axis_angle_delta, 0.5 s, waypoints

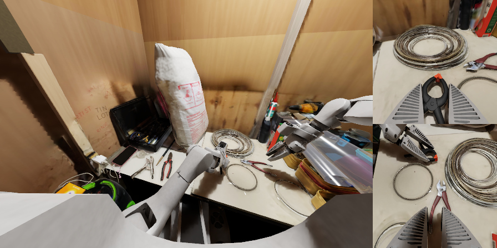R 187 -461 126, 15 36 -92, 93 -38 0, 31. L 251 -224 40, 59 -46 -66, -62 -79 0, 59. Base. Camera -238 24 587, 87 0 -50, 0 -100 0

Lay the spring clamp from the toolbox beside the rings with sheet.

right position: 0.0 0.0 -0.1; gripper: 3.2
left position: 0.3 -0.5 -0.8; rotation: 0.44 0.80 0.40 0.4; gripper: 1.9
base: 0.0 0.0 0.0
